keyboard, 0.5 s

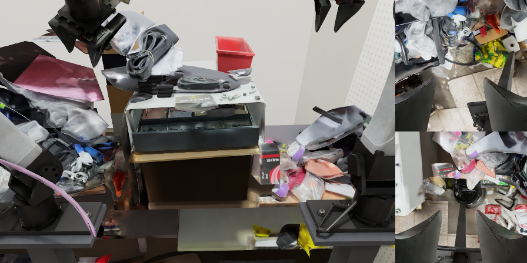R 307 119 709, -6 83 55, 100 3 7, 44. L -245 151 603, -14 78 61, 85 41 -34, 60. Camera 1584, -1 50 87, 100 1 0

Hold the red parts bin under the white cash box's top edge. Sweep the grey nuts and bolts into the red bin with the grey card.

R> a64 f11 w68 i7 q1 j1 x1 L> d116 f66 s66 i22 e40 j13 x1
